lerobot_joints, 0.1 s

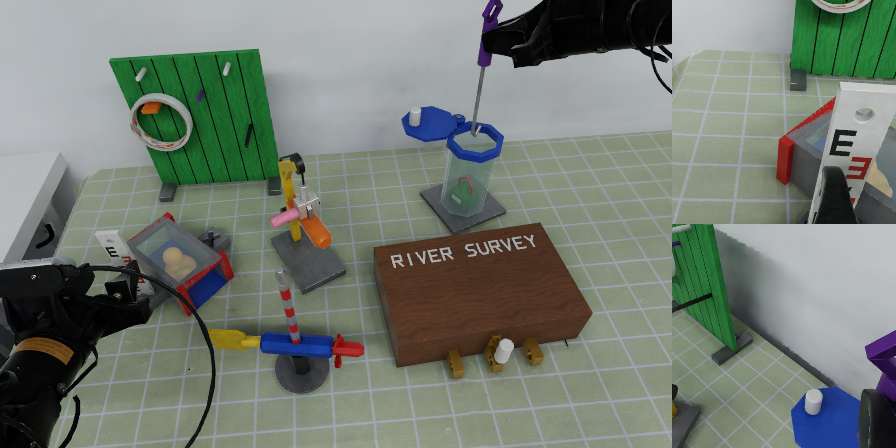R joints 3 115 -107 58 46 -70, 549 -145 302, 61 66 -44, 73 -69 -1, 16. L joints 9 91 -14 11 -56 -10, 352 321 136, 95 -2 -32, 0 -100 5, 50. Camera 18 34 588, 66 3 -75, -1 -100 -5
{"right_j1.pos": 2.7, "right_j2.pos": 114.6, "right_j3.pos": -106.9, "right_j4.pos": 57.6, "right_j5.pos": 46.4, "right_j6.pos": -70.0, "right_grip.pos": 16, "left_j1.pos": 9.4, "left_j2.pos": 90.6, "left_j3.pos": -13.9, "left_j4.pos": 10.7, "left_j5.pos": -56.0, "left_j6.pos": -9.6, "left_grip.pos": 50}

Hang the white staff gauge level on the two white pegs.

{"right_j1.pos": 2.9, "right_j2.pos": 113.6, "right_j3.pos": -105.9, "right_j4.pos": 60.3, "right_j5.pos": 45.7, "right_j6.pos": -72.6, "right_grip.pos": 0, "left_j1.pos": 10.7, "left_j2.pos": 92.6, "left_j3.pos": -12.5, "left_j4.pos": 11.5, "left_j5.pos": -56.5, "left_j6.pos": -8.1, "left_grip.pos": 50}
